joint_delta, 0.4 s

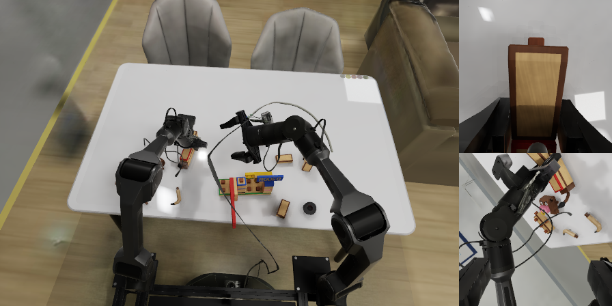R joints 27 101 -96 49 55 59, 346 41 270, 16 80 -58, -64 -37 -67, 79. L joints -10 128 -95 -1 50 -3, 467 208 27, 25 -5 -97, -20 -98 0, 31. Camera -101 13 960, 51 4 -86, 7 -100 0

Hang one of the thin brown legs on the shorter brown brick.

R500500500500500500501 L513470465499568504469
